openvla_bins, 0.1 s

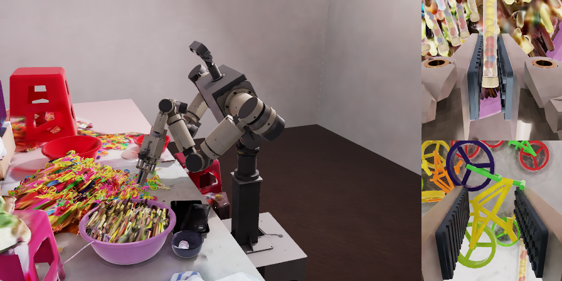R -312 108 2078, -26 96 6, -73 -24 64, 28. L -274 159 1559, -31 95 -5, -77 -22 60, 8. Base. Camera 898, 0 -94 -34

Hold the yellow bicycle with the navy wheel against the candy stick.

129 127 127 128 128 128 1 128 126 128 128 128 130 0 128 128 128
